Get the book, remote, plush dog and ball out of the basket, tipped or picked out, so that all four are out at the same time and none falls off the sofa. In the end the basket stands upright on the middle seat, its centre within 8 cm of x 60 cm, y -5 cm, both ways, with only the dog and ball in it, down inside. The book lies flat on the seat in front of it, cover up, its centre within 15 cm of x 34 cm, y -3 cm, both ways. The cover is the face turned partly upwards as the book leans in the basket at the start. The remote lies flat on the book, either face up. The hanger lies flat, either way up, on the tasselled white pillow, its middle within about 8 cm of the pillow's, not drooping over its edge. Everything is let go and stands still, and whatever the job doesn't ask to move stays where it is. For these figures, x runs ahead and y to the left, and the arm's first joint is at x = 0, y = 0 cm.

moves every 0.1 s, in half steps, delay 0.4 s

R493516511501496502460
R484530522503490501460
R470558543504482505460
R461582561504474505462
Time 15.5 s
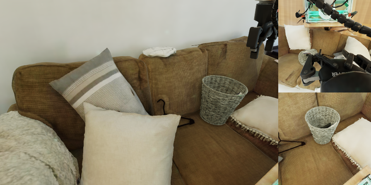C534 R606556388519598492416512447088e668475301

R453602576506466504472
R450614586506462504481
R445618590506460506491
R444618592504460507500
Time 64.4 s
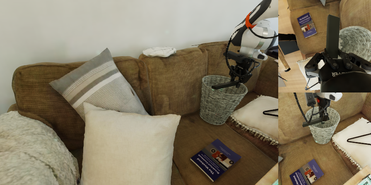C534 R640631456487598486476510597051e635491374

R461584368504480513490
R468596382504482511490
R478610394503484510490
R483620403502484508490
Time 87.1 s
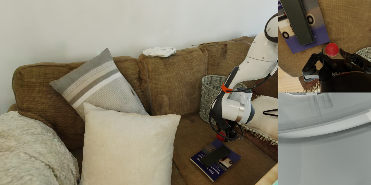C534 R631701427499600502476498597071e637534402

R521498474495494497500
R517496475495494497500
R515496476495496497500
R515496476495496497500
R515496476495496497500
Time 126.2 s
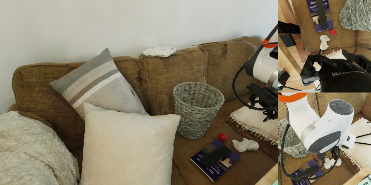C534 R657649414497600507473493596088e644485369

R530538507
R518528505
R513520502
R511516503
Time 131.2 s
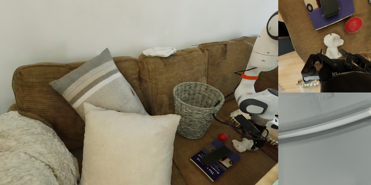C534 R660697411499600498481502598080e637530401

R505518515
R506510517
R506504517
R505502515
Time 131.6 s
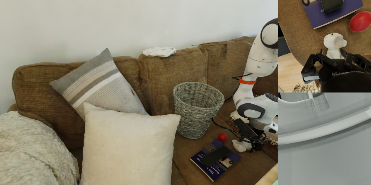C534 R660704411499600498481502598080e635536402

R504502513
R504502513504502499460
R504502513504502499460
R504502511504502499460e477506495
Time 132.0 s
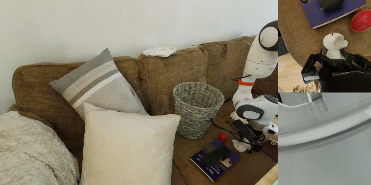C534 R660705411499600498481502598080e635538402

R504502511503502497460e477506495
R505502509503502497460
R503502510504502499460
R503502510504502499460
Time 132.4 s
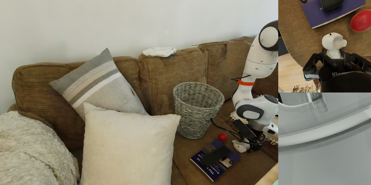C534 R660705412499600498481502598058e635538402

R503502510504502499460
R503502510
R502502508
R502502506
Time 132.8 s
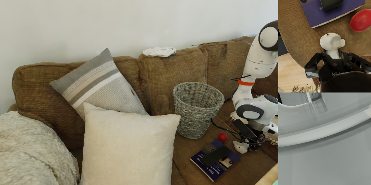C534 R660705412499600498480501598052e634538402

hold
hold
hold
hold
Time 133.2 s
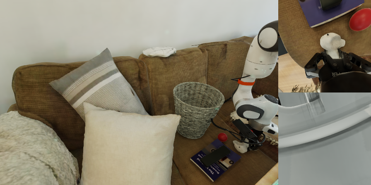C534 R660705413500600500481500598052e633538402

hold
hold
hold
hold
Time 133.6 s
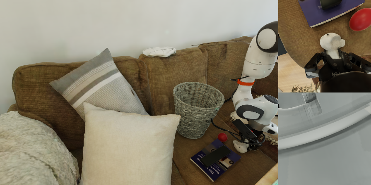C534 R660705413500600500481500598052e632538401

R500480500
R500458500
R493418504500496500490
R487378506500492500490
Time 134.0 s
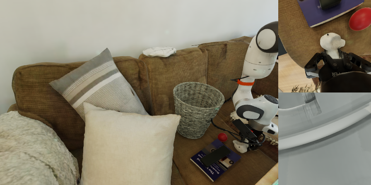C534 R661705413500600500481500598052e632537401

R475340513498486501490
R461318515499482503490
R461318515501482504490e588320440
R473348513503486503490e557348435
R477348507503484503490
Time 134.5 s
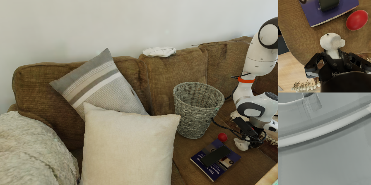C534 R660697414502600499479501598052e634530399

R470342499501480502490
R459328497498478501490
R448316496499478503490
R439312495499478504490
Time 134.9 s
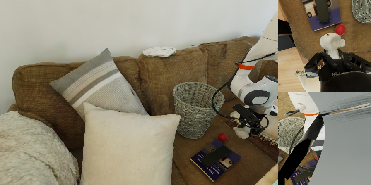C534 R655677419501600500471500596052e638511392

R430320498500478506490
R427330501500478506490
R413348512499476509490
R402366522499476509490
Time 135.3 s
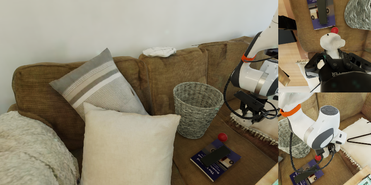C534 R651655423503600500460501592052e631494374

R386392537499476509490
R378412552501476508490
R372438571500476506490
R371460582501476502490
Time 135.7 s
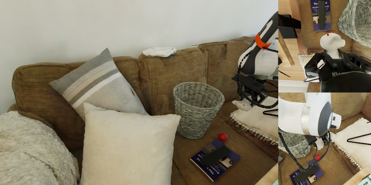C534 R640633427504600500450502586052e632481355

R371480588500476500490
R372500592501476497490
R384512590501478496490
R398516586499478496490
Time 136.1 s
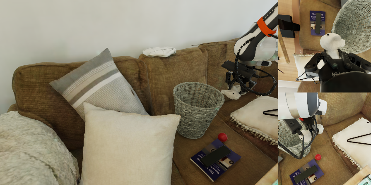C534 R621622435499600500441500581052e634478350

R418514577499480496490
R430510569497482499490
R449506557498486501490
R462502544499488503490
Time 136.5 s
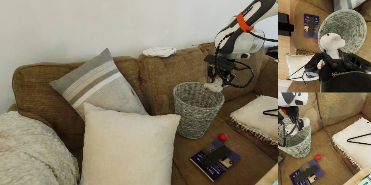C534 R602622445500600500434500575052e624483353

R477500533499490503490
R486498521499490504490
R490496516499492504490
R494496513497492505490
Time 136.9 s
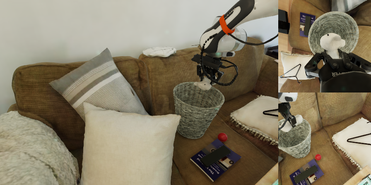C534 R594623452502600500431501572052e617489357

R493494511499494504490
R493494511499494504490
R493494511499494504490
R493494511499494504490
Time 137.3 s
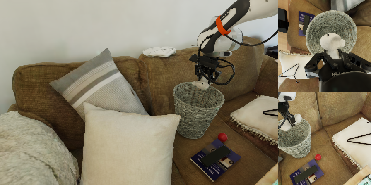C534 R593624453502600500430501572052e615490358

R493494511499494504490
R493494511499494504490
R493494511499494504490
R494496508499494504490
R496496506499496503490
R496498501
R497498499
R497498497
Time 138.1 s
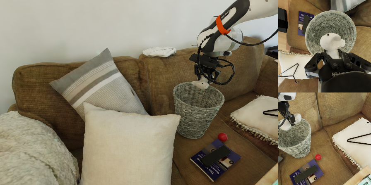C534 R592623454501600500429501571052e616491359

hold
hold
R497520499499498503490
R495542497497498503490
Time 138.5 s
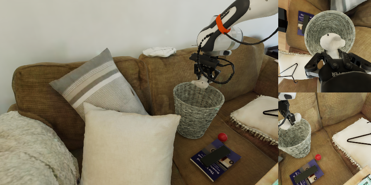C534 R592623455501600500429500570052e616491360

R494578500496498506490
R495608504496498506490
R495628510496500506490
R496640514497500503490
R493642517497500505490
R491640518497498505490
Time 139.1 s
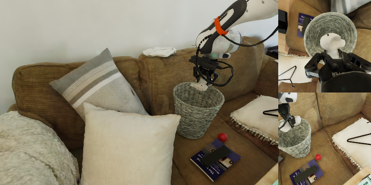C534 R591630453497600496428500570052e615494363

R492638520
R494636519499500504490
R495638518
R495638518
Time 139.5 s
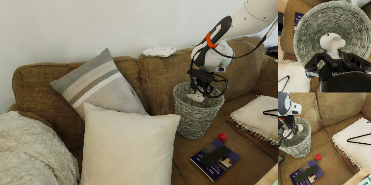C534 R590650452494599492428501570052e611505372

R498636520
R497634518e497610547
R499620517e500602540
R501608516
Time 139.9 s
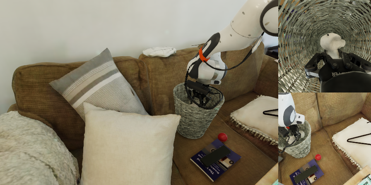C534 R589670452491599489429501570052e609518381

R504588518
R502576518506498498490
R501560516506498498490
R501550516506498498490
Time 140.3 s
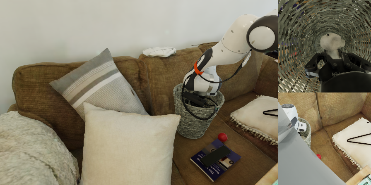C534 R589687452491599489429501570052e608532387

R503534516506498498490
R506520517506498498490
R508512516506498498490
R509508514506498498490
